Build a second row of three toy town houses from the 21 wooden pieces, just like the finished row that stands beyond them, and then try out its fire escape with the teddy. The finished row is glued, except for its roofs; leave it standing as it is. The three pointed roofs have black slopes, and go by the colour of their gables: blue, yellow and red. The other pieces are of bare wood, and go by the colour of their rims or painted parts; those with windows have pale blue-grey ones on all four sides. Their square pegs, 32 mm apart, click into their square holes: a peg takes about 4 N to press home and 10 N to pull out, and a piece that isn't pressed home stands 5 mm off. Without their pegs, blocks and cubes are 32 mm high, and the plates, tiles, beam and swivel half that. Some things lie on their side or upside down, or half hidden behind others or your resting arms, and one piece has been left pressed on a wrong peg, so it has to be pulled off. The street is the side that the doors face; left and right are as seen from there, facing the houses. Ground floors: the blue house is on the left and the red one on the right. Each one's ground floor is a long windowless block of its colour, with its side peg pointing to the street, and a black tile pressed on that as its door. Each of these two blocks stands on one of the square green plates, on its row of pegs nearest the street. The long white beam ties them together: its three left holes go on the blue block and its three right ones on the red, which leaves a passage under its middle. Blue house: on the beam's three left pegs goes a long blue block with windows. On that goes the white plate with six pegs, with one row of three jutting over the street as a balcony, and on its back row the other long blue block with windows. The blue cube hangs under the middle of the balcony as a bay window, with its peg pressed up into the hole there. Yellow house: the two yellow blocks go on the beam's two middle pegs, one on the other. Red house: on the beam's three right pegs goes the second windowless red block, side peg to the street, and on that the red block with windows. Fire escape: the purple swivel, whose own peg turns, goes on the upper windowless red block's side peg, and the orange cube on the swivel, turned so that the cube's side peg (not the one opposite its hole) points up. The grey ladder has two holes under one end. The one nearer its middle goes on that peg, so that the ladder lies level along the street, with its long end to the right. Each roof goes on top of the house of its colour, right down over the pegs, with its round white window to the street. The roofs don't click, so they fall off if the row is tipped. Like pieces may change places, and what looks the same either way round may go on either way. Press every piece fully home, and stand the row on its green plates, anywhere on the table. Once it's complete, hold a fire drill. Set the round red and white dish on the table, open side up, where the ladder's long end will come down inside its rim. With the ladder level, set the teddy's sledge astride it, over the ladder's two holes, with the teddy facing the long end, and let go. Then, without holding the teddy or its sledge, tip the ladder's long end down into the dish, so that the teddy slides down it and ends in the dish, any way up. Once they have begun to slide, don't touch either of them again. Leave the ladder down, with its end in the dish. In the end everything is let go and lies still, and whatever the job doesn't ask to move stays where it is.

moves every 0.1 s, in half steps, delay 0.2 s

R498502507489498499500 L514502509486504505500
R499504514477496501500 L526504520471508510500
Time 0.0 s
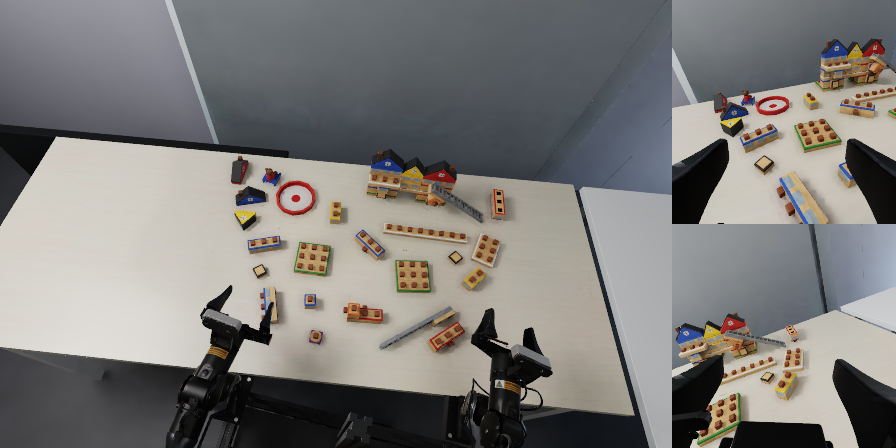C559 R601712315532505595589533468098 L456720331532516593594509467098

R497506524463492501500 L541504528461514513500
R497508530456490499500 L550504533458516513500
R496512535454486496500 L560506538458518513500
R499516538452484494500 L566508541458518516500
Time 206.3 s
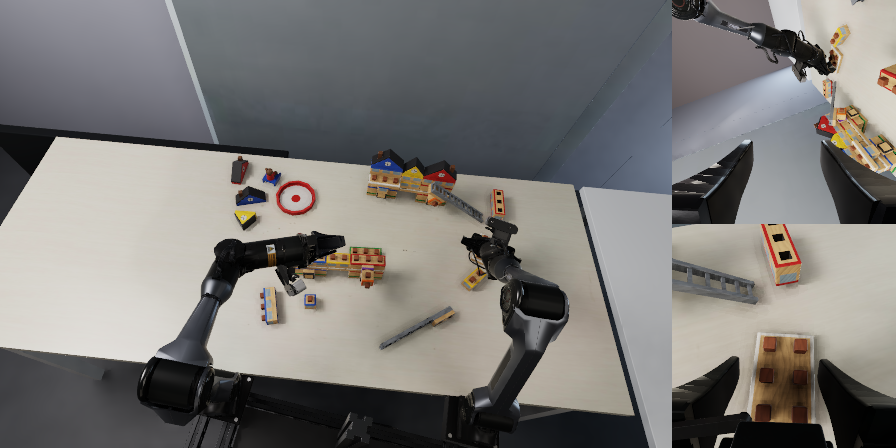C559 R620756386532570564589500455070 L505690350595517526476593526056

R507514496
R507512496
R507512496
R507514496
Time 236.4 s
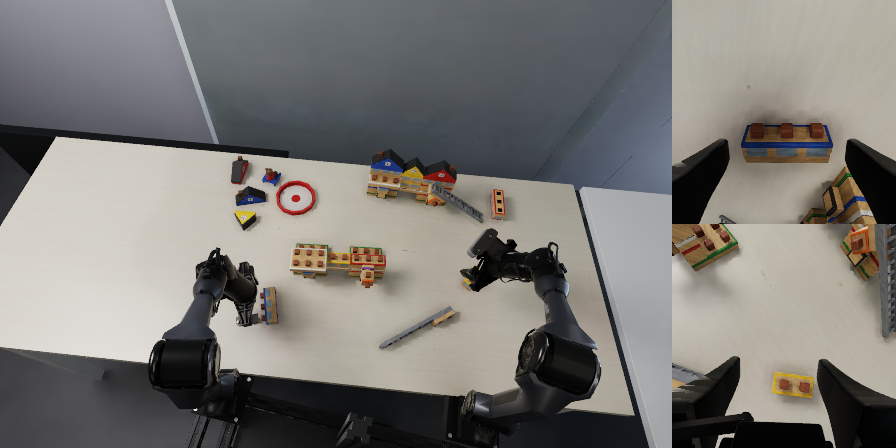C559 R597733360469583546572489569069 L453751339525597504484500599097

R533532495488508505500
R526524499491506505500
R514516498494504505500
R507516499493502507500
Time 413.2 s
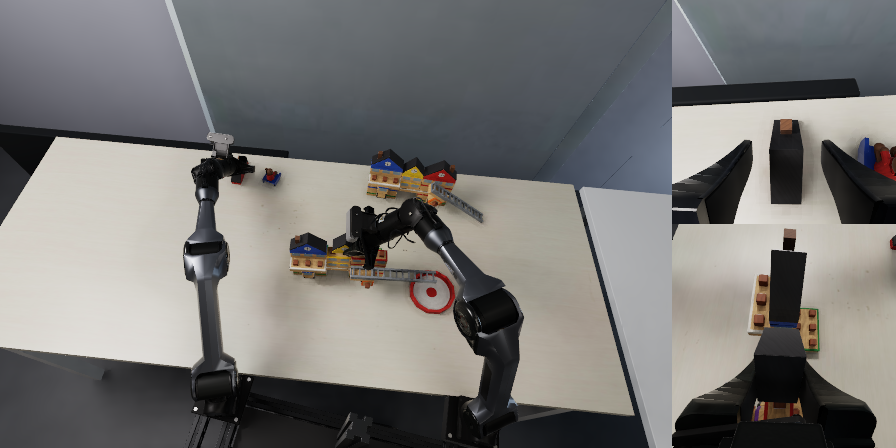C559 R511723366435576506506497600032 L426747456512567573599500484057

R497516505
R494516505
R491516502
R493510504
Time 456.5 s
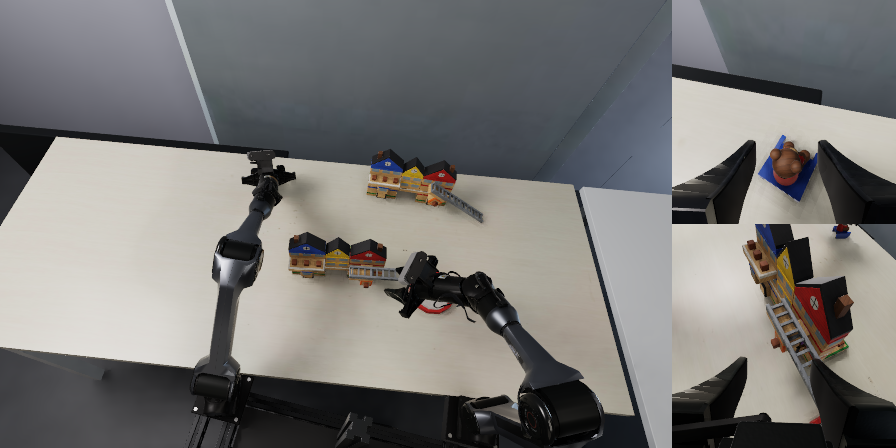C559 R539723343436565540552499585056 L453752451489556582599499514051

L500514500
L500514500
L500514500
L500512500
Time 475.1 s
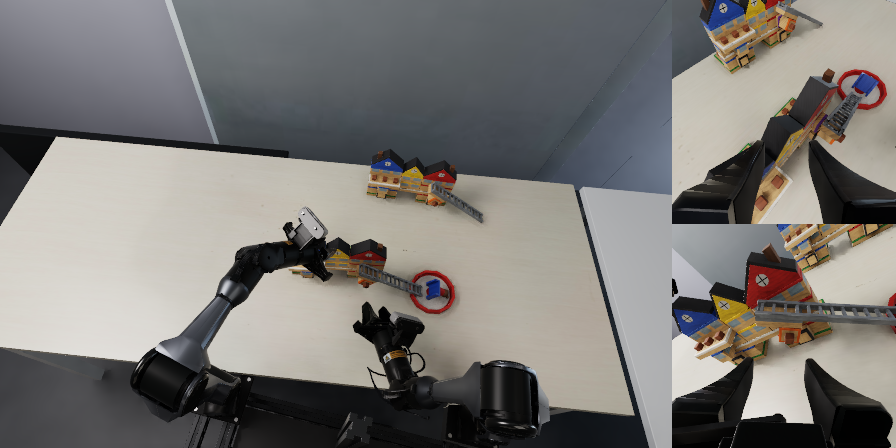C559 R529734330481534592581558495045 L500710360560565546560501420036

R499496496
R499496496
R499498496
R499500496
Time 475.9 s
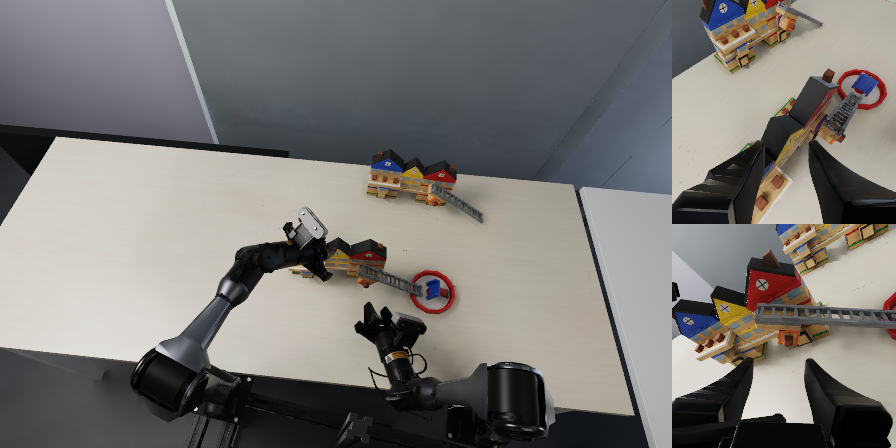C559 R530733330482533592581558495045 L500710360560565546560501420036

hold
hold
hold
hold
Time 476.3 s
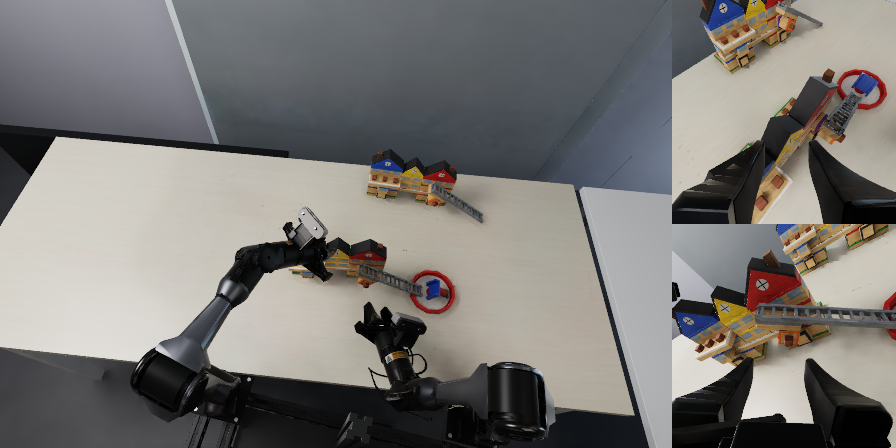C559 R530733330482533592581558495045 L500710360560565546560501420036

hold
hold
hold
hold
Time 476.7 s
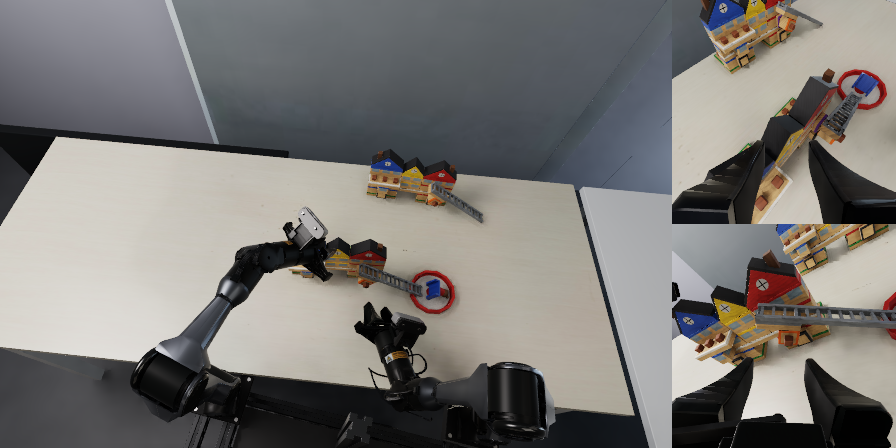C559 R530733330482534592581558495045 L500710360560565546560501420036

hold
hold
hold
hold
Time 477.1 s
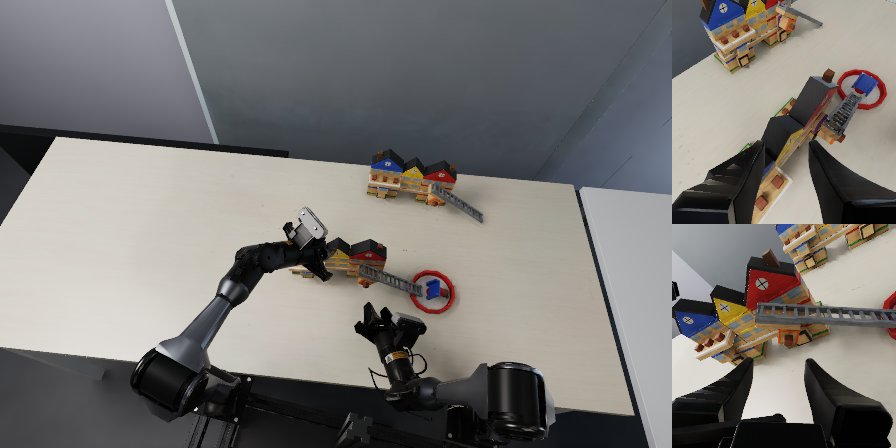C559 R530733330482534592581558495045 L500710360560565546560501420036

done
